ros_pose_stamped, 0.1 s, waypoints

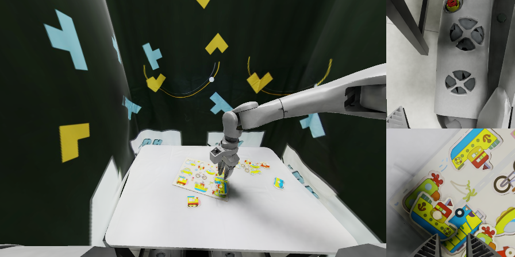R 298 -143 64, 0 0 -100, 87 49 0, 29. L -117 216 -151, 24 -1 -97, 12 -99 4, 119. Base. Camera -118 24 598, 86 -1 -51, -1 -100 1
right_pose: {position: {x: 0.2977, y: -0.1429, z: 0.0642}, orientation: {x: -0.506, y: -0.863, z: 0.000, w: 0.001}}
right_gripper: {position: 0.0290}
left_pose: {position: {x: -0.1167, y: 0.2156, z: -0.1512}, orientation: {x: 0.991, y: 0.062, z: 0.121, w: 0.014}}
left_gripper: {position: 0.1187}
base: {forward: 0.0000, left: 0.0000, turn_left: 0.000}

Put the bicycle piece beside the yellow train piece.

right_pose: {position: {x: 0.3231, y: -0.1824, z: 0.0656}, orientation: {x: -0.523, y: -0.853, z: 0.001, w: -0.002}}
right_gripper: {position: 0.0298}
left_pose: {position: {x: -0.1159, y: 0.2153, z: -0.1508}, orientation: {x: 0.990, y: 0.063, z: 0.127, w: 0.018}}
base: {forward: -0.0005, left: -0.0007, turn_left: 0.000}
